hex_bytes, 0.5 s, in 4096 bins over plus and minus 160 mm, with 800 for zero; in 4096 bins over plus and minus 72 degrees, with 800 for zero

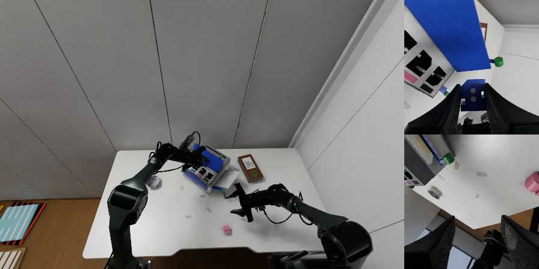R 146 830 324, -68 72 14, 34 48 -81, 57. L 26 760 505, 74 63 22, 58 -77 26, 27. Camera 985, 1 74 67, 100 -2 0

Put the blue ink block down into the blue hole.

8D7BACA3A69C8BEA2A6B99285E788297D81BC25D32
